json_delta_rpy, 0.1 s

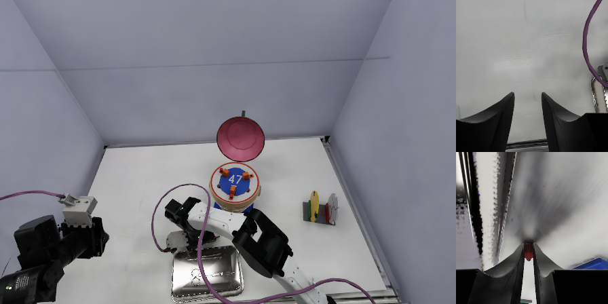R 265 18 16, -1 -4 -100, 94 33 -3, 11. L 216 324 218, 76 -7 -64, -9 -100 -1, 35. Camera -46 -53 878, 65 -1 -76, -4 -100 -2

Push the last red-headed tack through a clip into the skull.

{"right": {"position": {"x": -0.2, "y": -2.5, "z": 22.5}, "rotation": {"roll": 3.2, "pitch": -0.3, "yaw": -5.9}, "grip": 0.00}, "left": {"grip": 0.42}}
